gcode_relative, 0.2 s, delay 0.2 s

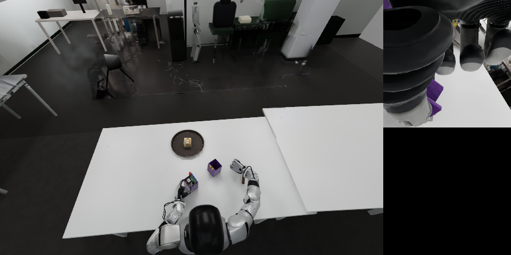R 402 -282 35, 56 -29 -78, -49 -87 -3, 25, tips -6 -82 130, -8 -120 131, 4 -79 86, 19 -84 84, 33 -87 74. L 272 64 60, 48 -78 -39, 85 53 -1, 69, tips -18 59 138, -20 143 132, -1 79 85, 14 83 83, 28 83 77. Camera -73 42 1062, 64 -2 -77, -6 -100 -2

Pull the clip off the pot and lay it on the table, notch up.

T1 G91 G1 X-0.2 Y-0.5 Z-3.4 A0.0 B0.0 C0.0 S0.0
T2 G91 G1 X0.0 Y0.0 Z0.0 A0.0 B0.0 C0.0 S27.2
